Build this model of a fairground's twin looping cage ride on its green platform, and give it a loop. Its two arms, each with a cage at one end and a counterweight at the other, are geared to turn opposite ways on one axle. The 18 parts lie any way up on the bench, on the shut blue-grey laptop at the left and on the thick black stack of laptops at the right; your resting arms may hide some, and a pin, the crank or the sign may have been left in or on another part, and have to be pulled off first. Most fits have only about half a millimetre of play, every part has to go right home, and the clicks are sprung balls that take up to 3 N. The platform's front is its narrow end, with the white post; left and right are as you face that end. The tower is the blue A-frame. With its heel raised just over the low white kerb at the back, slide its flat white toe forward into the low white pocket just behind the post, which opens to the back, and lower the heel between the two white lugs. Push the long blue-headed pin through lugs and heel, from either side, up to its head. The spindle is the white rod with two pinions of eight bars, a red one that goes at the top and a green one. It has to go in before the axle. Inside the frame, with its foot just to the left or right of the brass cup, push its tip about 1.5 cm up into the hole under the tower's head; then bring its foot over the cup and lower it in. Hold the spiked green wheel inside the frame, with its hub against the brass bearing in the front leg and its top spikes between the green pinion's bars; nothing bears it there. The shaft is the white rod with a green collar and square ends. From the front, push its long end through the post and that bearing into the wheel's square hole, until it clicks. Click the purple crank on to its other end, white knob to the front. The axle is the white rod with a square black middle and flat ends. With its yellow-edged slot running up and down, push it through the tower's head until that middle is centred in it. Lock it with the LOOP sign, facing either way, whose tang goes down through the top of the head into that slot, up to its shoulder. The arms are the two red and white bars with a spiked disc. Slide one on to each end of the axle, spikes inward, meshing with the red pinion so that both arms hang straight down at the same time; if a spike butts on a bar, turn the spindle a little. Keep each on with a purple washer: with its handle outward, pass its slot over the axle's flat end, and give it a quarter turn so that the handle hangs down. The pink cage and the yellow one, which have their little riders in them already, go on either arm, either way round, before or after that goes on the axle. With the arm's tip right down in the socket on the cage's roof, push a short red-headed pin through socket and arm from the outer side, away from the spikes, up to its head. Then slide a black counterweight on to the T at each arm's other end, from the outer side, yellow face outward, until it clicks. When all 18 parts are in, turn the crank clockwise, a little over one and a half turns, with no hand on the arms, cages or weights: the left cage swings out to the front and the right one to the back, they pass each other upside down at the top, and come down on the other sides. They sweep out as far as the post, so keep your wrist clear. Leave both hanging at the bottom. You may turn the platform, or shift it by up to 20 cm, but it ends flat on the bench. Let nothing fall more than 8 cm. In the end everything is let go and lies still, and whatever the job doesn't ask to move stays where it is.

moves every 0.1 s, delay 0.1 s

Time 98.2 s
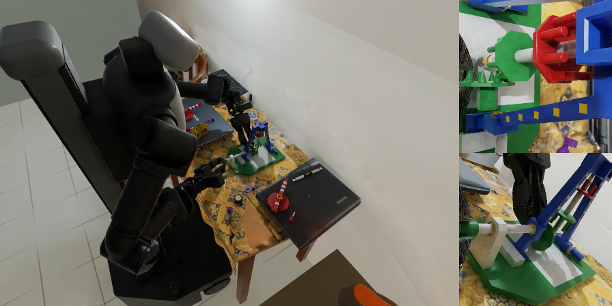C548 R491728442552532579532578447016e428670318 L523736468536572441415500448015e415675513

L503500496
L502500497
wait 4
L501501500
hold
L500498500
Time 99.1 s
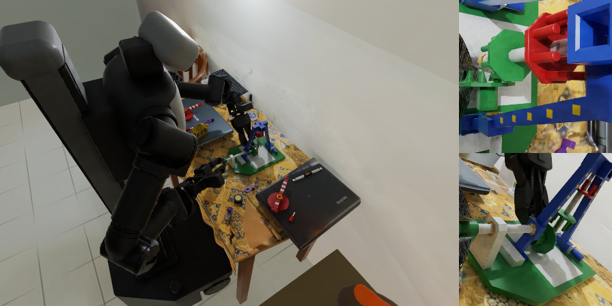C548 R491728442552532579532578447016e428670318 L523736467536572441415500448015e416676512

L500496500
L501495500
L501495502
L500494502
L500494502
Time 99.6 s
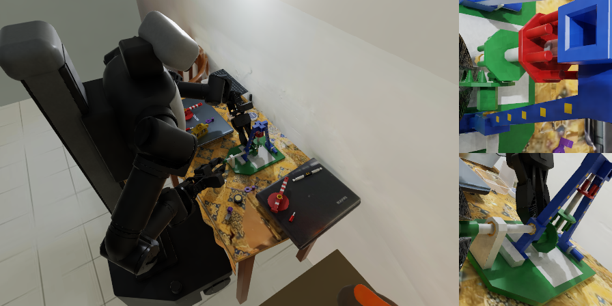C548 R491728442552532579532578447016e428670318 L523735466536572441415500448015e416675513

L500496501
L500496501
L500496501
L500495502
L500494502
